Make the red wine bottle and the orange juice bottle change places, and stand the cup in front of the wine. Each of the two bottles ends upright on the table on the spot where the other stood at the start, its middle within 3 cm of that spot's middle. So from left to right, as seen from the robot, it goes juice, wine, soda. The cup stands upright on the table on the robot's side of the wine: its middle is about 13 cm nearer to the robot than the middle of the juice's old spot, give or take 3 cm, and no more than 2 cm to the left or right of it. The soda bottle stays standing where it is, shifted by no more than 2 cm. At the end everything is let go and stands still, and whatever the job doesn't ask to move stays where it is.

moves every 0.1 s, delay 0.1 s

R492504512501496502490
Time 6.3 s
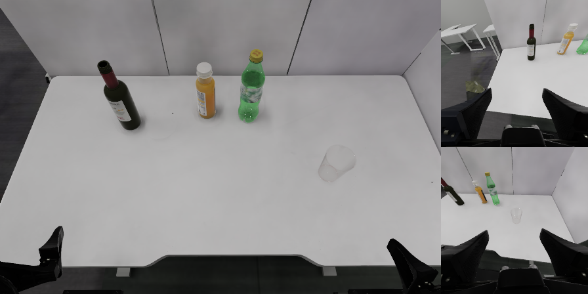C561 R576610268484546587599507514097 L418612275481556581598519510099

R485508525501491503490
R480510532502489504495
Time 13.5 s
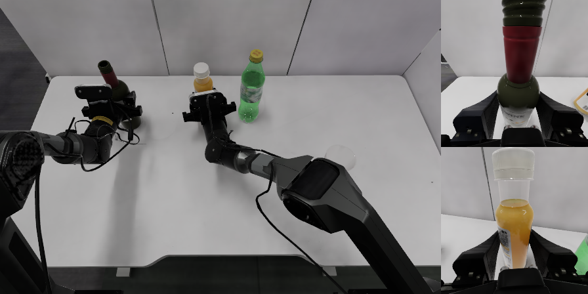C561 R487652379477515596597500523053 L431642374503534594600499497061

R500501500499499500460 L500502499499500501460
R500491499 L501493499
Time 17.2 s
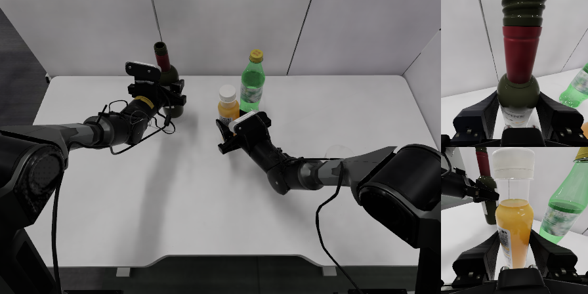C561 R505645350444518581582499557053 L471634380533535588594500465061

R509513490501497503490 L547505506499511500490
R508518494500499503490 L548507506499511500490
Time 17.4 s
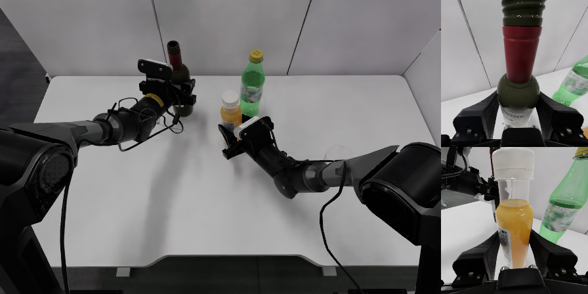C561 R505646349442517580581499559053 L477634380537536586592500461061

R507519497 L538507505499509500490
R507520498 L530512503499507500490
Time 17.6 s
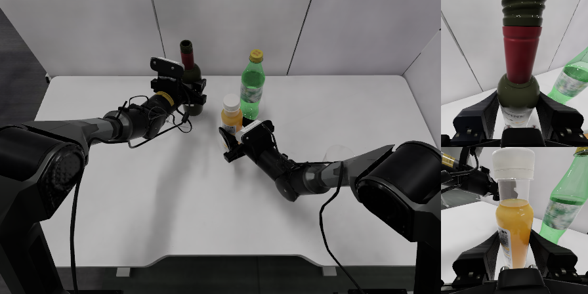C561 R506649348441516579580499560053 L485635381542536583589500455061

R506518499 L523517502499505500490
R506513500 L515522502
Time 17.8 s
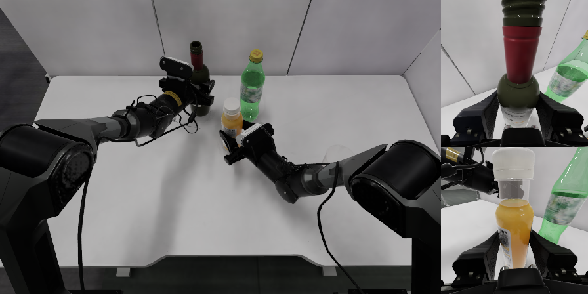C561 R506651348441516579580499560053 L488637381544536582588500453061

R506508500 L510524501
R505505500500501501519 L506520501
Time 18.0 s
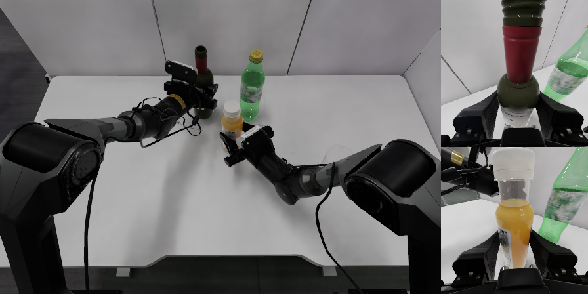C561 R506652348441516579580499560054 L489642381545538581588499452061

R505505500499501501519 L504515501
R513497490499501501540 L503510501
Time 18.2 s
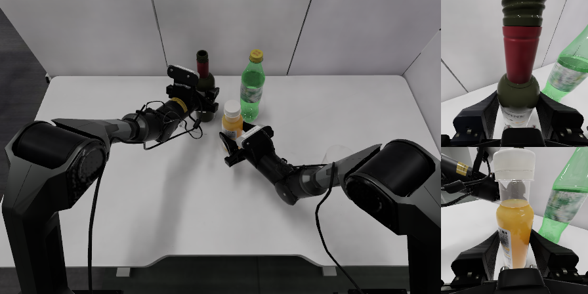C561 R506649348441512580580499560076 L490642381545536582588499452061

R521496479497501499529 L502509500
R528493471495501498516 L502509499499500501519
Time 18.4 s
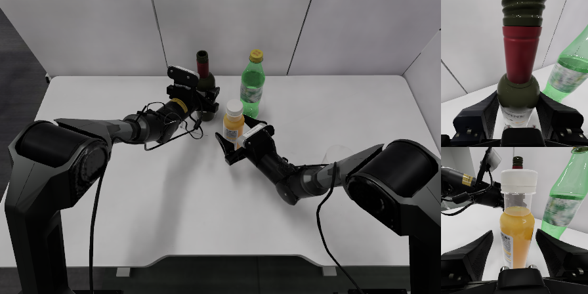C561 R508647345441512580580499560096 L490642382545535582588499452062

R530491469495502498500 L502509499499500501519
R527494473495502498500 L502509499499500501516
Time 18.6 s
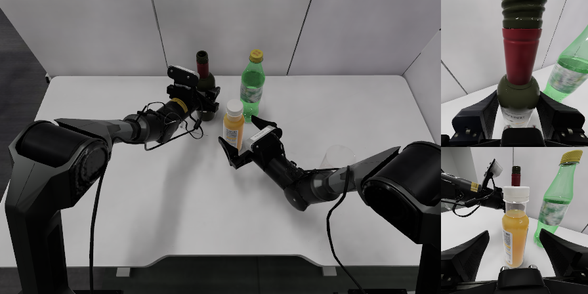C561 R512643340441512580580500560098 L491637383546529584587500452078

R532498475494503497500 L495516486494500503521
R538501477493505496500 L488517476492500504520
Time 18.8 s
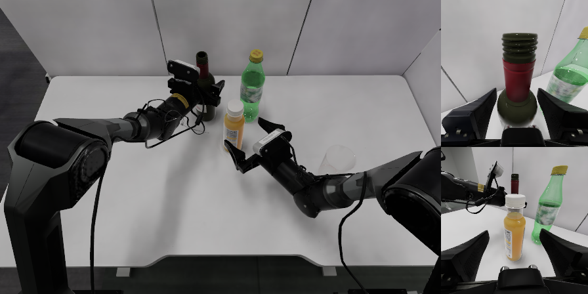C561 R515640337441512580581500559098 L491637383547528584587500451088

R540503478492506495500 L485511472493500503510
R542506478490507494500 L484504470494500503500
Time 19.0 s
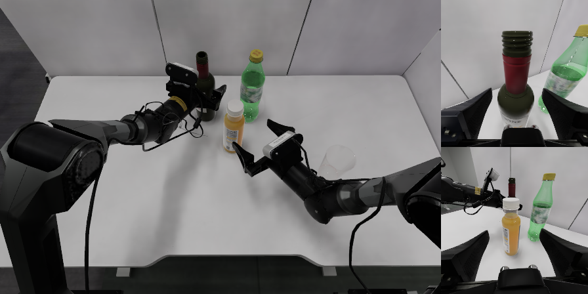C561 R521637333444514581582500557098 L489635378547530583587500451098

R545508478489508493500 L484501468495500502500
R547511479488509493500 L483500467495500502500
